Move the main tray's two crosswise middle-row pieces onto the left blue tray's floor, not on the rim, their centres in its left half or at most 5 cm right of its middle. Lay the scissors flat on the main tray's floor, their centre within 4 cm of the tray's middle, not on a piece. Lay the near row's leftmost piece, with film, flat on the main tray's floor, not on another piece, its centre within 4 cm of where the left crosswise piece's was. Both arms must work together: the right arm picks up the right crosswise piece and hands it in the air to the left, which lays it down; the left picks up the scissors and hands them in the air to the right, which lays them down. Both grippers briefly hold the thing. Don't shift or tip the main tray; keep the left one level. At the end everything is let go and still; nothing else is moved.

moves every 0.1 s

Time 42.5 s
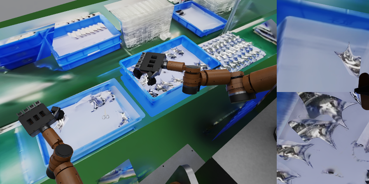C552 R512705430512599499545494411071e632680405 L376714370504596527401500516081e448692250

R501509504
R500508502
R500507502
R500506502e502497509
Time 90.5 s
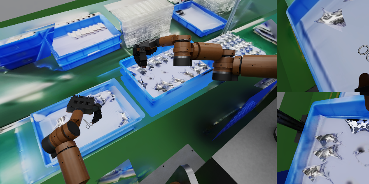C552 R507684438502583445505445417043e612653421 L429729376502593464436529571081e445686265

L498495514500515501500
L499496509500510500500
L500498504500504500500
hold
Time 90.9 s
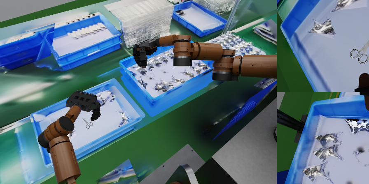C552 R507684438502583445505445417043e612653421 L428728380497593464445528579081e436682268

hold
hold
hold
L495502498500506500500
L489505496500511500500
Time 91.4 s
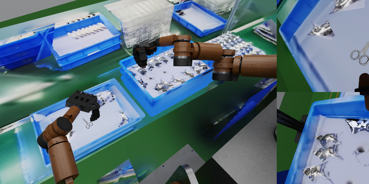C552 R507684438502583445505445417043e612653421 L427729379494593465450528582081e433681268

L483507493499515499500
L481509492499519499500
L480508492500519499500
L480507492500519499500
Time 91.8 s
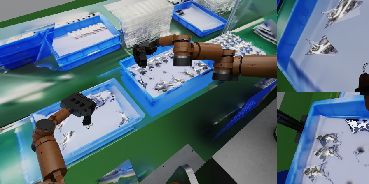C552 R507684438502583445505445417043e612653421 L419733375484593467476529593081e425674272

L483506494500516499500
L487504496500512499500
L493507499500506499500
L499510501
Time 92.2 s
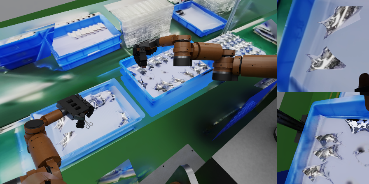C552 R507684438502583445505445417043e612653421 L414736374480593470490529595081e422667280

L501509500
L501506500
L500504500
L500504500
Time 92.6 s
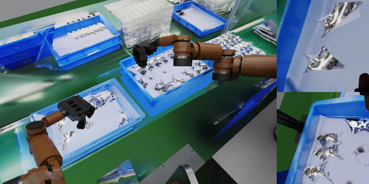C552 R507684438502583445505445417043e612653421 L414739374480593470490529595080e423667281

L499502498
L498501496500499500500
L496501493500498500500
L495501491500498500500
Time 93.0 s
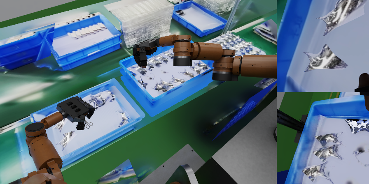C552 R507684438502583445505445417043e612653421 L413739372481593470489528595081e422669278

L495501490500498500500
L495501490500498501500
L495501490499498501500
L495502489499498500500
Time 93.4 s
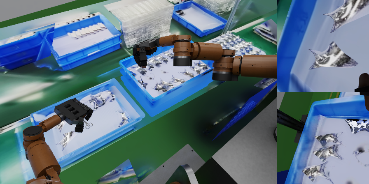C552 R507684438502583445505445417043e612653421 L411739368482593469485529595081e421672273

L495501490500498500500
L495501490500497500500
L495501490
L495501489500498500500
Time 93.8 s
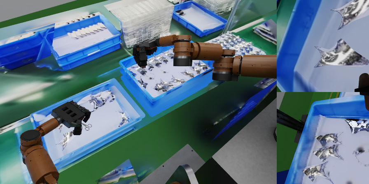C552 R507684438502583445505445417043e612653421 L409739364483593468482529594081e421675268

L497501492
L498502494
L499501497
hold
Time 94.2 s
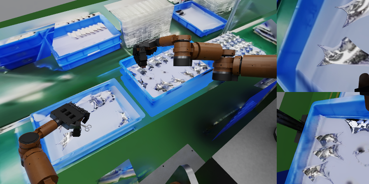C552 R507684438502583445505445417043e612653421 L409739362483593468481528594081e420676265

L500495500
L501490501
L504487504507496498500
L507485506513493495500
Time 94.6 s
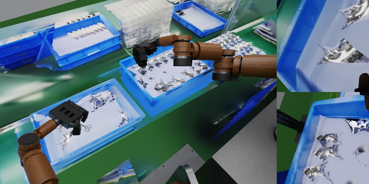C552 R507684438502583445505445417043e612653421 L409735364485595472479524595081e421677263

L519492510517489493514
L529496518520485492514
L523501511515487493500
L513502505509490495500
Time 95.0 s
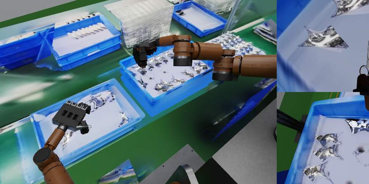C552 R507684438502583445505445417043e612653421 L418733369499600497462502592095e439689255

L506501502504495498500
L503501500
hold
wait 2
L491505499500497500500
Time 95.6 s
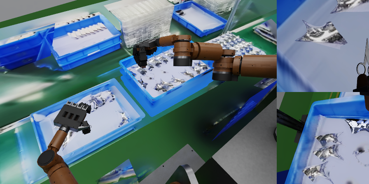C552 R507684438502583445505445417043e612653421 L418733369500600499459500591095e443690254

L482510497500494500500
L481511497501494499500
L482512497501494499500
L491511498500497500500
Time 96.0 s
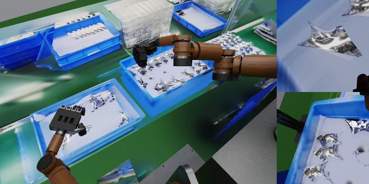C552 R507684438502583445505445417043e612653421 L411738368500600500451500587095e445690256

L498511499
L500508500
L500505501
L503502503
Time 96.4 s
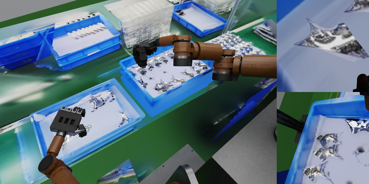C552 R507684438502583445505445417043e612653421 L411741368500600500451500587095e445690257

L505501505500499499500
L505500506500497500500
L505500506500497500500
L506500507500497500500
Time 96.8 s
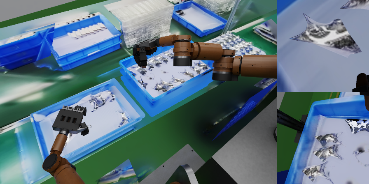C552 R507684438502583445505445417043e612653421 L413741370500600500448500586095e448690258

L505500508500496500500
L505500508500495500500
L504500508500495500500
L500500500500500500500
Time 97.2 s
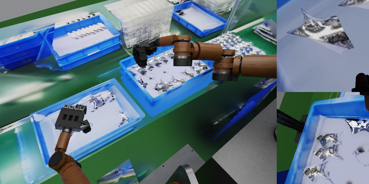C552 R507684438502583445505445417043e612653421 L414741373500600500444500583095e453690259

L500500500500500500500
L496503502499497502500
L502500502
hold
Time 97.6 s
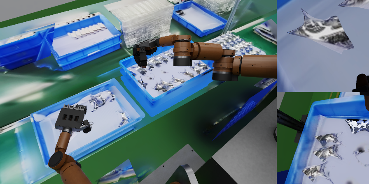C552 R507684438502583445505445417043e612653421 L414742373499600499443500582095e453690259

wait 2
L500498500
L500497500
L502499500500499499500
L505500500
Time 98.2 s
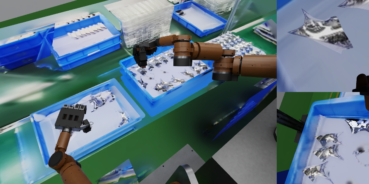C552 R507684438502583445505445417043e612653421 L414741373500600499442500582095e454690259

L505501503501499500500
L504501506501498500500
L504500508500497499500
L503499508500497500500
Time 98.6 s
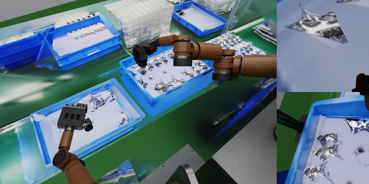C552 R507684438502583445505445417043e612653421 L416741376500600500440500580095e457690261

L503499508500498500500
L503500507500498500500
L501500505
L501500503500498499500
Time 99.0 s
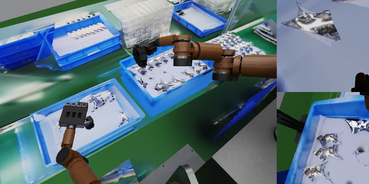C552 R507684438502583445505445417043e612653421 L416741378500600500437500578095e458690263

L500496500
L500491498
L504487502493500500492e483502489
L509485506486499499492e468499492
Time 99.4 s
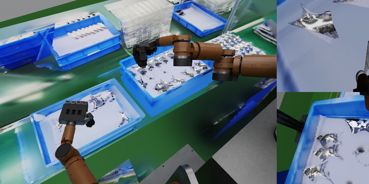C552 R507684438502583445505445417043e612653421 L419737379504600492436509576086e456690262

L512483510485499501490
L506488508489499502490
L507486510487497502500
L510485509486496500500
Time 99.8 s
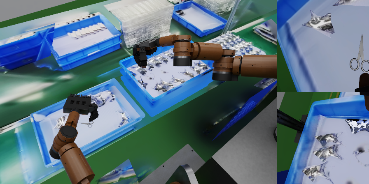C552 R507684438502583445505445417043e612653421 L423732382504596471434524571076e453686269

L505483508488496501500e520483537
L503491504494497501500
L501496502
hold
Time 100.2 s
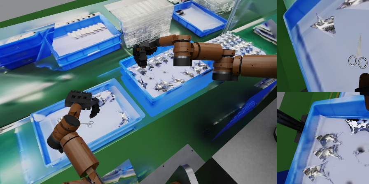C552 R507684438502583445505445417043e612653421 L424728383504593464431528567076e457683277

hold
hold
L496504492500502500500
L491507485500503500500
L486511477500504500500
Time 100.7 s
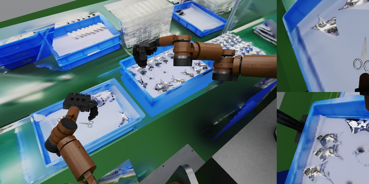C552 R507684438502583445505445417043e612653421 L422730379503593464433528569076e454685273

L483513472500505500500
L485512475500504500500
L488510480500503500500
L493512489
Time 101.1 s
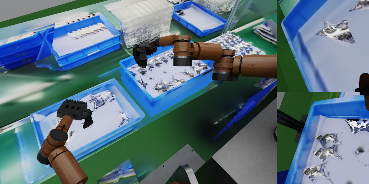C552 R507684438502583445505445417043e612653421 L416735370501594465437528573076e448688265

L498514497
L501510500
L501507500
L500505500
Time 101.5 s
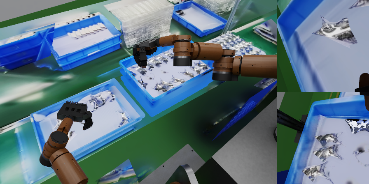C552 R507684438502583445505445417043e612653421 L416738370501594465437528573076e448688264

L501503500
L501502497
L501501495
L501501492499498500500
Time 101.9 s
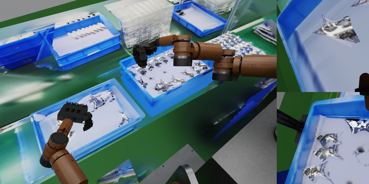C552 R507684438502583445505445417043e612653421 L416739368501594465437528572077e448689262

L502501490500497500500
L502501490500498500500
L502501489500498500500
L501501489500497500500
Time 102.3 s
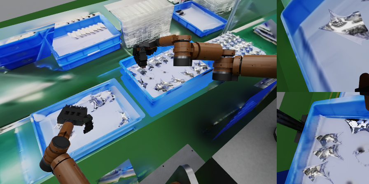C552 R507684438502583445505445417043e612653421 L417739365502594465435528570077e451690259

L502501489
L502501490499498500500
L502501490500497500500e513503495
L502501491
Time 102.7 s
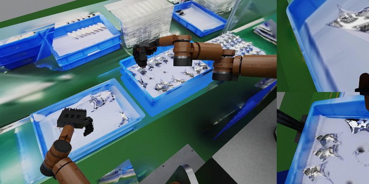C552 R507684438502583445505445417043e612653421 L417739360503594465432528568077e455692256

L502501494500499500500
L501501497
hold
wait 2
L500500498500499500500
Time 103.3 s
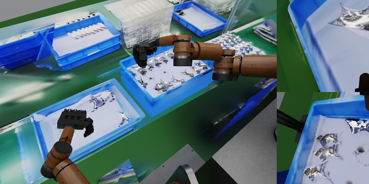C552 R507684438502583445505445417043e612653421 L418739359504594465431528567077e456692255

L501500495
L501501495499499500500
L501501496499498500500
L501500498
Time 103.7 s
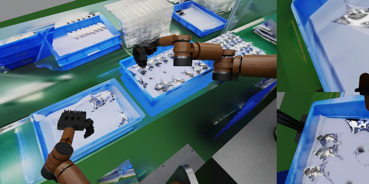C552 R507684438502583445505445417043e612653421 L418739357504593464429528565077e458692254

hold
L500495501
L500490502
L500488505505504500500e489501491
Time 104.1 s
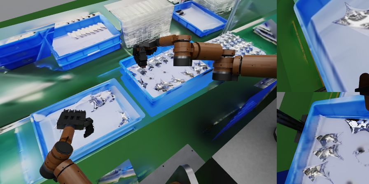C552 R507684438502583445505445417043e612653421 L418737358504594466430527566077e457692254

L501488506510507500500e482503480
L505492515513511500512
L510494526515515500512
L512499530515515498510
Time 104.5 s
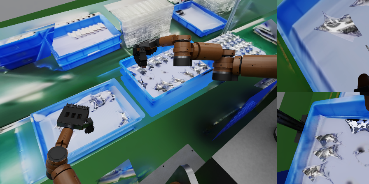C552 R507684438502583445505445417043e612653421 L420733365499599483442513580089e449692249

L512501532514514498505
L508501521510510498500
L504501510507507498500
L501501504504503499500
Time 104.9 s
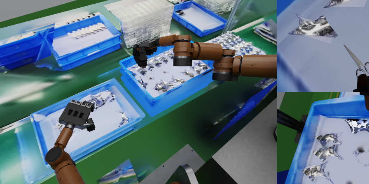C552 R507684438502583445505445417043e612653421 L424734374500600500457500590094e447690256

hold
hold
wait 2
L501504500499497500500
L501509500499495500500
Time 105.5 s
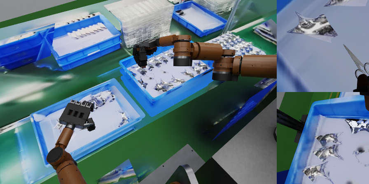C552 R507684438502583445505445417043e612653421 L424735374500600500454500589094e449690256

L501511500
L501511500
L501508500
L501507500
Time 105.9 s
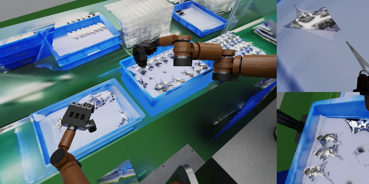C552 R507684438502583445505445417043e612653421 L424739374500600499453500588094e451691257

L500505500
L500503500
L500502500
L500502500
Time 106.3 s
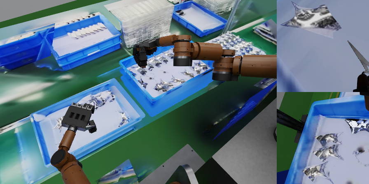C552 R507684438502583445505445417043e612653421 L424741374500600499453501588094e451691257

hold
hold
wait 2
L500501501
hold
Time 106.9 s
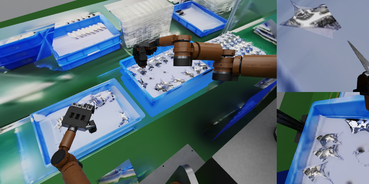C552 R507684438502583445505445417043e612653421 L424741374500600499453501588094e451690258

hold
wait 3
L500501500
L500502500
hold
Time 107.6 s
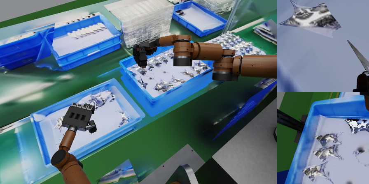C552 R507684438502583445505445417043e612653421 L424741374500600500453501588094e452690258

hold
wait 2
L501500499502500502491
L501501497504500503491
L502502496503500501490
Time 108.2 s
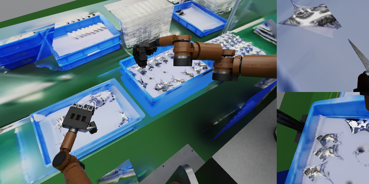C552 R507684438502583445505445417043e612653421 L424741374498600503453496588080e454691257

L502502497503499501491
L501502497503499502490
L502502497502500501491
L502502497502500501490
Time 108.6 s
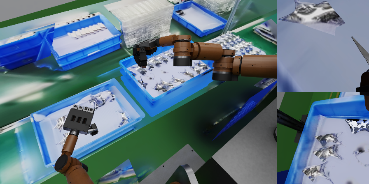C552 R507684438502583445505445417043e612653421 L425742373496600507453492588065e456691256

L501502497503500502491
L501503497503500501490
L502503497502500501491
L501502498
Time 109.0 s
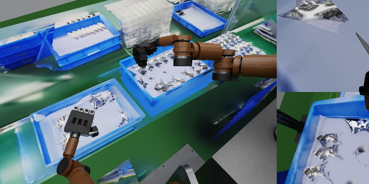C552 R507684438502583445505445417043e612653421 L425743371493599511453487587047e458692256

hold
hold
hold
L501501499499500499491
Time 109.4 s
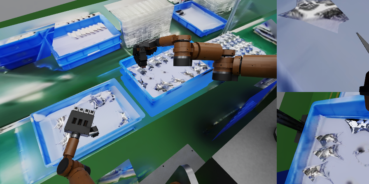C552 R507684438502583445505445417043e612653421 L426743371494599511453487587044e458692256

L501503498498500499491
L501503497498500499491
L501502497497500498493
L501503497497500499491
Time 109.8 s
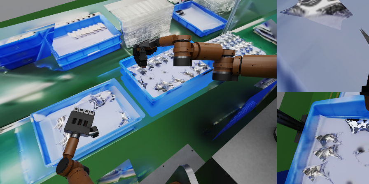C552 R507684438502583445505445417043e612653421 L426744370496600507452492588027e458692255

L501503498497500499492
L501503498497500499491
L501502498498500499493
L501502499499500499493
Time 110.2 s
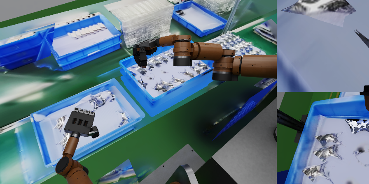C552 R507684438502583445505445417043e612653421 L427745369498600503452496588010e457692254

L500502500499500500494
L500502500499500500496
L500501500500500500495
hold
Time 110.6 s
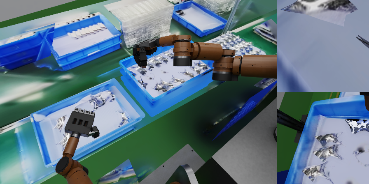C552 R507684438502583445505445417043e612653421 L427746369498600503452497588000e457692254

hold
L500498500500500500509
L500496500500500500509
L500494500500500500510
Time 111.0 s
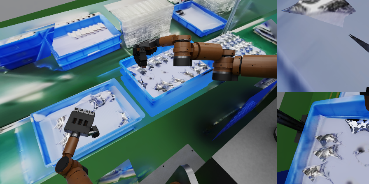C552 R507684438502583445505445417043e612653421 L427744369498600503452497588011e457692254

L500493500
L500492500
L500491500
L500490501500501500505
